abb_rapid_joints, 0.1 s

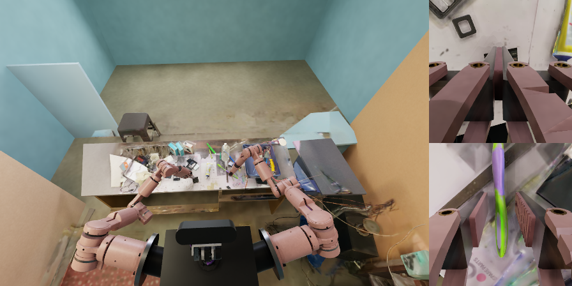R joints -42 86 80 -60 25 92 -27, 515 -162 19, 14 18 -97, 77 -64 0, 27. L joints -121 -99 115 -85 -24 84 -55, 497 121 25, 18 -45 -88, 11 -88 47, 0. Camera -118 -22 1187, 62 -2 -79, -4 -100 -1
T_ROB_R: MoveAbsJ [-42.0,86.4,80.4,-59.7,25.1,91.6,-27.0], vmax, fine, tool0;
T_ROB_R: g_MoveTo 27.0;
T_ROB_L: MoveAbsJ [-121.2,-98.8,114.5,-84.8,-24.3,83.6,-55.3], vmax, fine, tool0;
T_ROB_L: g_MoveTo 0.0;

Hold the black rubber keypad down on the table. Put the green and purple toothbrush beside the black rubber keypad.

T_ROB_R: g_MoveTo 26.0;
T_ROB_L: MoveAbsJ [-121.4,-98.8,114.4,-84.1,-24.7,83.4,-55.0], vmax, fine, tool0;
